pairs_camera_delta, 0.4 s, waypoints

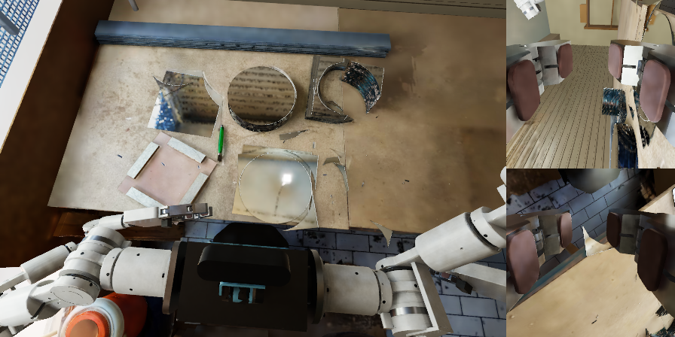R 572 330 910, -42 5 91, -74 -60 -31, 51. L -163 150 937, 99 -15 -9, 13 30 95, 51. Camera 1088, 1 -31 -95

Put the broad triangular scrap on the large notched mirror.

R: position x=+0 y=+0 z=+0 rotation rx=+0.0 ry=+0.1 rz=+0.0 grip=+1 | L: position x=-3 y=+74 z=-45 rotation rx=-0.5 ry=+4.9 rz=+6.1 grip=-1
